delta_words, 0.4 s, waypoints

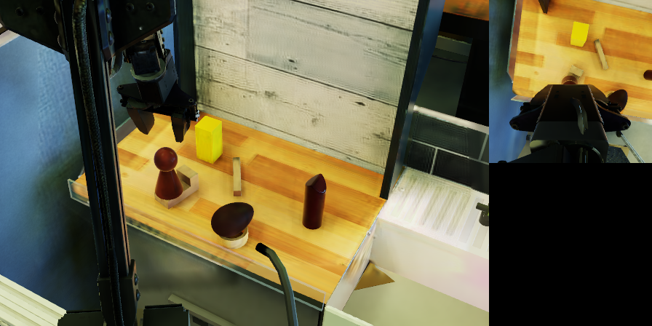R -100 480 628, 9 97 22, 95 -1 -32, 38. Camera 604, 0 65 76, 100 0 0

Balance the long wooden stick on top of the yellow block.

R right 60 down 10 away 22 tipnear 5 ccw 7 tipleft 2 close 10
